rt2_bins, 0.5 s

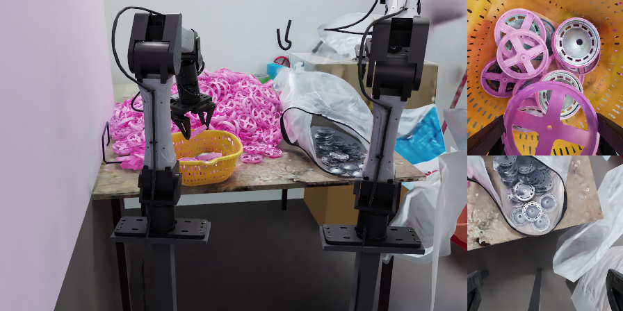R 274 -280 306, 44 -1 -90, -1 -100 1, 98. L 308 194 139, 13 -11 -98, 72 -67 17, 65. Camera -869 18 554, 92 6 -38, 6 -100 1

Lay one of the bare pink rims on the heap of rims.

0 128 128 128 128 128 128 0 174 148 134 172 99 107 98
